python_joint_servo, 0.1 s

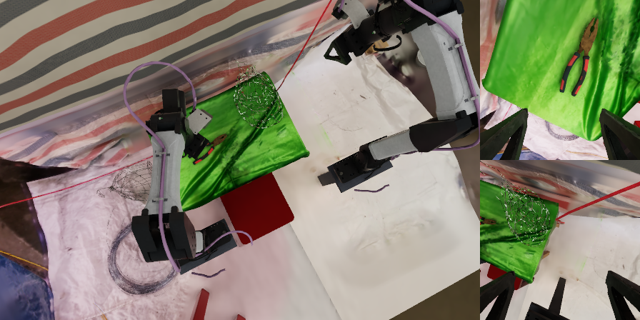R joints -4 87 101 -84 -17 -19, 315 -286 734, 36 26 -90, 34 -93 -14, 89. L joints -21 97 77 -64 1 41, 303 189 567, 9 -6 -99, -88 -47 -5, 70. Camera 51 138 1387, 15 -8 -99, -44 -90 0
right.servo_j([-0.077, 1.517, 1.764, -1.458, -0.290, -0.340])
right.gripper.move(0.089)
left.servo_j([-0.366, 1.689, 1.338, -1.119, 0.026, 0.718])
left.gripper.move(0.070)

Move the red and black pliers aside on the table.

right.servo_j([-0.138, 1.418, 1.693, -1.419, -0.200, -0.272])
left.servo_j([-0.427, 1.766, 1.339, -1.109, 0.009, 0.797])
